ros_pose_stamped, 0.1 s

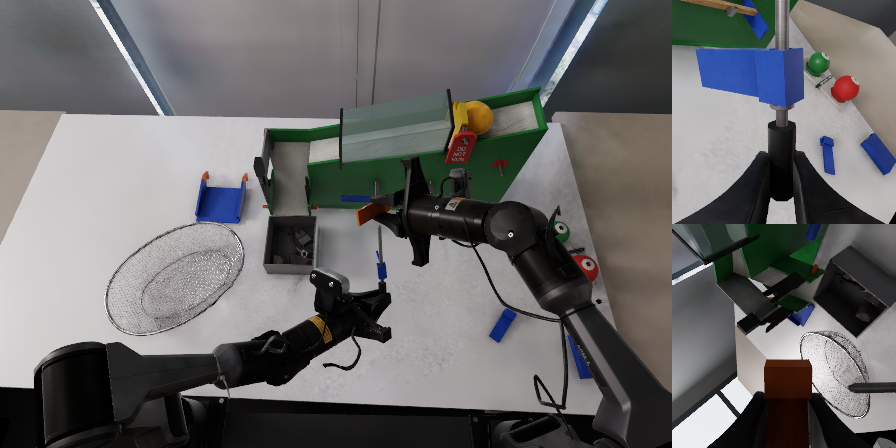R 323 -38 314, 41 70 -59, -69 -18 -70, 23. L 215 -50 177, 57 -72 -39, -49 -68 54, 14. Camera 3 0 875, 46 5 -89, 6 -100 -2
right_pose: {position: {x: 0.3233, y: -0.0382, z: 0.3142}, orientation: {x: -0.770, y: 0.448, z: -0.001, w: 0.454}}
right_gripper: {position: 0.0231}
left_pose: {position: {x: 0.2154, y: -0.0500, z: 0.1769}, orientation: {x: 0.826, y: -0.111, z: 0.399, w: 0.383}}
left_gripper: {position: 0.0139}

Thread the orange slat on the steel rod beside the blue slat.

right_pose: {position: {x: 0.3170, y: -0.0306, z: 0.3221}, orientation: {x: -0.753, y: 0.446, z: 0.000, w: 0.483}}
right_gripper: {position: 0.0122}
left_pose: {position: {x: 0.2154, y: -0.0499, z: 0.1770}, orientation: {x: 0.826, y: -0.111, z: 0.399, w: 0.383}}
left_gripper: {position: 0.0000}
